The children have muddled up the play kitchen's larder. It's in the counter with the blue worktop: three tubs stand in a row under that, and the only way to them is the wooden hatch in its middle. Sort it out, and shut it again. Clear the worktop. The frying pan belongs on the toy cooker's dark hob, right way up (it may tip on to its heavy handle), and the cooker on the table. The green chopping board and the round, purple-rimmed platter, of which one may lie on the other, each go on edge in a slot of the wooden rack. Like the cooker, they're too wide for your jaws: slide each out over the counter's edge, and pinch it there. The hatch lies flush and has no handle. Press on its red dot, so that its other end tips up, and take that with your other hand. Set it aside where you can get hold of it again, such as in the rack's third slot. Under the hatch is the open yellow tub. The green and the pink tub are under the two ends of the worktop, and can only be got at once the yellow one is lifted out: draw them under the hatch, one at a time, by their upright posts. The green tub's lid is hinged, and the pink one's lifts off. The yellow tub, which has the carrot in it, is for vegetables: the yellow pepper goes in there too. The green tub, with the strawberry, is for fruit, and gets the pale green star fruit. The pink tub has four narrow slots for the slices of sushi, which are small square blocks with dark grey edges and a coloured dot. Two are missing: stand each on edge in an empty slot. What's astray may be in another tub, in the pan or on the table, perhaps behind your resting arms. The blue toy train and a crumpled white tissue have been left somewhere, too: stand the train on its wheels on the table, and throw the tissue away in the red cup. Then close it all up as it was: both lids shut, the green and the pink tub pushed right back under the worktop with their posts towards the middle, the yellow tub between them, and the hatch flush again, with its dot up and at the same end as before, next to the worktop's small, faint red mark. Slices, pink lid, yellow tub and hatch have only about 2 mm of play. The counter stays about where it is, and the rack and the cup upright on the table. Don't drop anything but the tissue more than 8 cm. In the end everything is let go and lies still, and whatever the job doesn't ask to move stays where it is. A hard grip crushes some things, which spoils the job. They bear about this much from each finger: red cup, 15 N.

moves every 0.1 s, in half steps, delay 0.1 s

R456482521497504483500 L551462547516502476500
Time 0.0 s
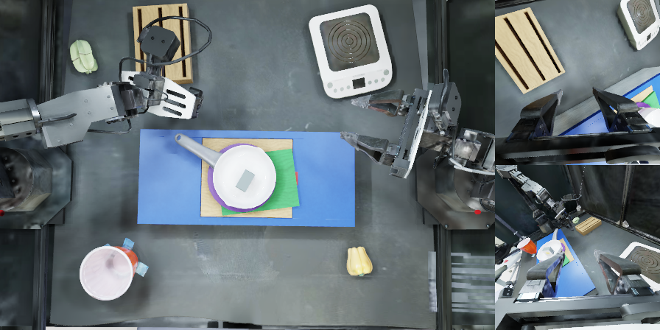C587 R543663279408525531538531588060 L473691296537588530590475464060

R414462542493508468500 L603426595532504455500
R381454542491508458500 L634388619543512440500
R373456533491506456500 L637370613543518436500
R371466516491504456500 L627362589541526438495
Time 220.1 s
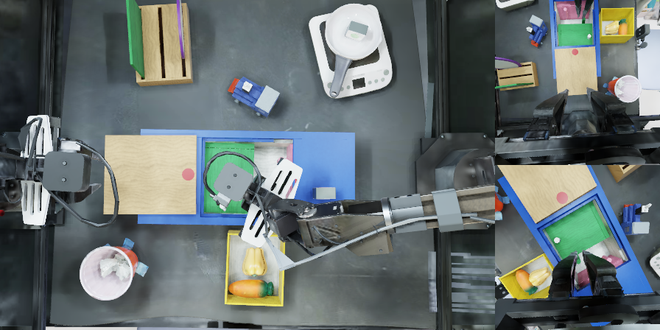C587 R504688249460589521543498590010 L442660256548588499498500400035

R529516529494436499491 L506514499499500506500
R526528525494448499491 L506514499499500506500
R516550515496472499500 L506514499501500506500
R508566510498490500500 L506514499501500506500
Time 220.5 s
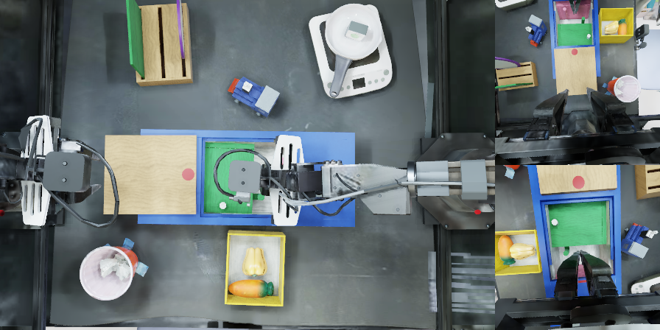C587 R509690253456590502504500600000 L442660255548588499498500400035

R495568505 L506514499501502506500
R486566508 L506514499499500506500
R468546509 L507514497499500506500
R450528510 L506514499499500506500
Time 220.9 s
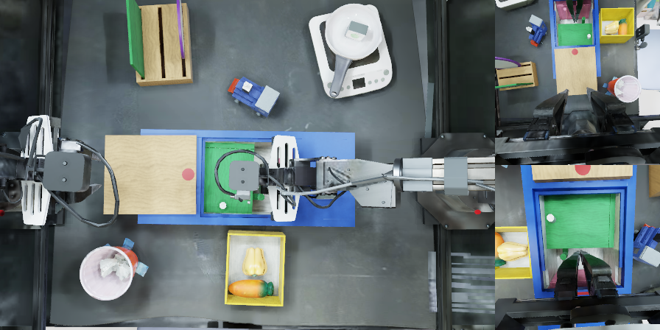C587 R508699253456590500502501600000 L442660256548588499498500400035

R456512509 L506514499501500506500
R476508510 L506514499501502506500
R490508508 L506514499501502506500
R495508507 L506514499499500506500
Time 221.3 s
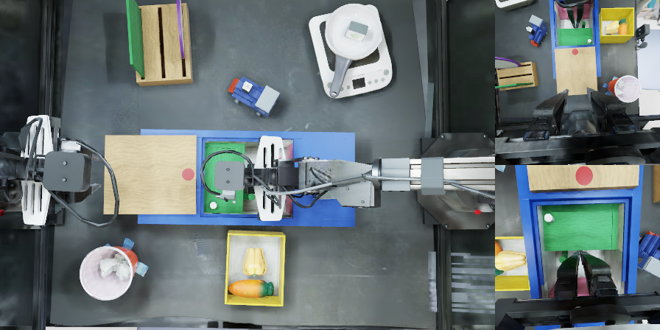C587 R503700253457590500501501600000 L442660256548588499498500400035

R495508507 L506514499499500506500
R494508509 L505516497499500508500
R495510507 L506514499501500506500
R493508507 L506514499501500506500
R494508509 L506514499501502506500
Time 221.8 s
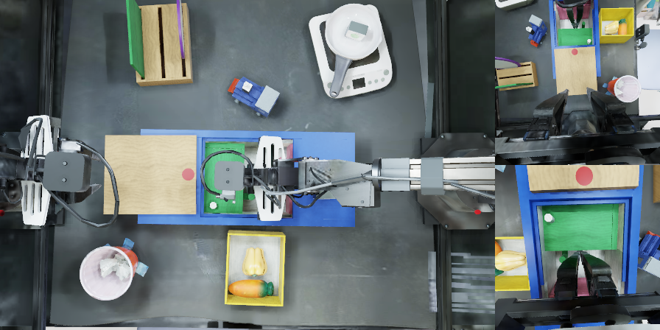C587 R503700253457590500501501600000 L442660256548588499498500400035

R495506507 L506514499499500506500
R496510510 L507514497499500506500
R494508509 L506514499501500506500
R494508509 L506514499501500506500
R494506509 L506516499501502508500
R497510508 L507514497499502506500
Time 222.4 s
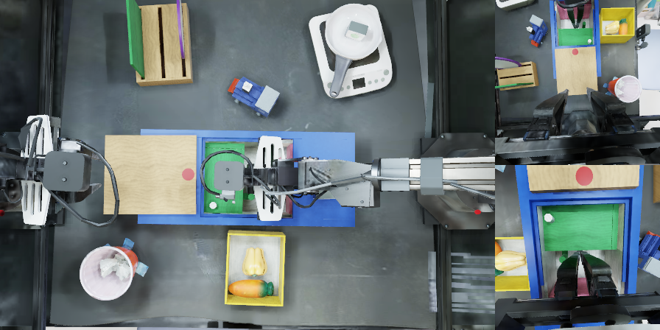C587 R502700253457590500501501600000 L442660256548588499498500400035

R495508507 L507514497499500506500
R495506507 L506516499501500508500
R496510510 L506514499501500506500
R494508509 L506514499501500506500
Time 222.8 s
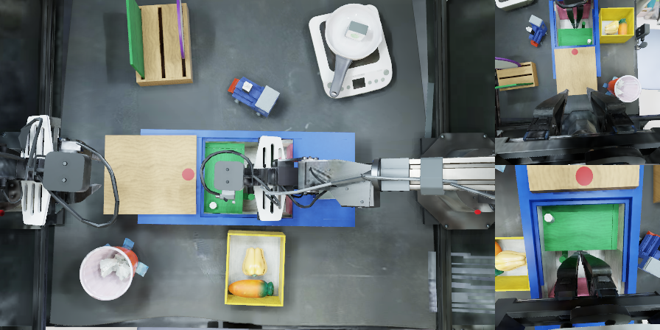C587 R502700253457590500501501600000 L442660256548588499498500400035

R496508510 L506514499499500506500
R495508507 L507514497499502506500
R494508509 L507514497499500506500
R497510508 L506514499501500506500
